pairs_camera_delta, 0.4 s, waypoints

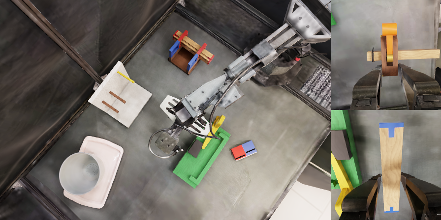R 56 32 676, -1 19 98, -79 -60 11, 28. L 139 378 581, 3 13 99, 67 73 -12, 24. Camera 766, 0 -18 -98

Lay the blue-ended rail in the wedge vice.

R: position x=-10 y=+53 z=-39 rotation rx=+0.4 ry=+0.0 rz=-0.7 grip=-28 | L: position x=+0 y=+0 z=+0 rotation rx=-0.2 ry=+0.1 rz=+0.1 grip=-24
